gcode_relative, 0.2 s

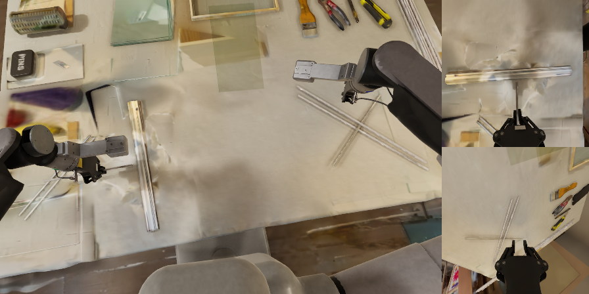R 447 -401 167, 31 -29 -90, 83 -38 41, 22. L 366 294 48, 0 -12 -99, -100 -2 0, 4. Camera 154 -23 796, 29 -4 -96, -16 -99 -1

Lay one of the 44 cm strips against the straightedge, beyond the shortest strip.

T1 G91 G1 X-0.7 Y-3.8 Z-11.5 A3.3 B0.7 C-1.0 S20.9
T2 G91 G1 X-5.1 Y-26.6 Z0.0 A0.0 B0.0 C0.0 S0.0
